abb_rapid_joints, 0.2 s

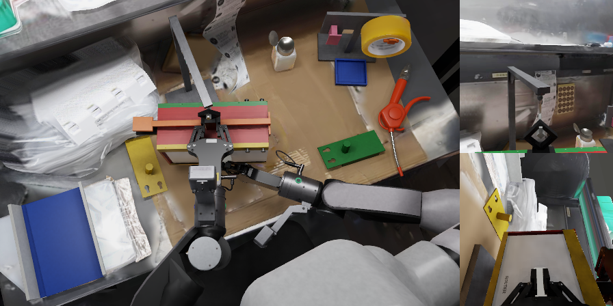R joints -10 48 -45 -113 -63 8 -18, 359 -27 114, 75 66 -3, 3 2 100, 8. L joints -19 34 66 -123 -35 8 42, 420 -43 230, 87 -49 -6, -49 -87 4, 22. Camera 135 75 1077, 24 -13 -96, -49 -87 0
T_ROB_R: MoveAbsJ [-10.0,48.3,-44.9,-112.8,-62.8,7.8,-17.6], vmax, fine, tool0;
T_ROB_R: g_MoveTo 7.7;
T_ROB_L: MoveAbsJ [-19.3,34.3,65.7,-123.2,-35.5,8.3,41.7], vmax, fine, tool0;
T_ROB_L: g_MoveTo 21.9;

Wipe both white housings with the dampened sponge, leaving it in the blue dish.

T_ROB_R: MoveAbsJ [-14.3,54.1,-42.5,-114.6,-60.5,8.0,-21.8], vmax, fine, tool0;
T_ROB_R: g_MoveTo 0.0;
T_ROB_L: g_MoveTo 0.0;
